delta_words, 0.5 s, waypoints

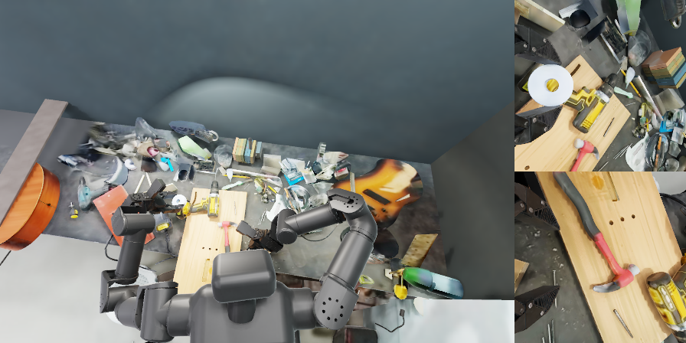R -47 1237 235, -42 90 12, 44 9 89, 84. L -362 1136 400, 49 80 36, 64 -5 -77, 63. Camera 1308, 0 90 44, 100 0 0

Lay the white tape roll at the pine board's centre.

R right 61 down 8 away 2 tipaway 4 ccw 34 tipleft 6 open 1 L right 41 down 24 near 41 tipnear 2 cw 7 tipleft 2 close 21
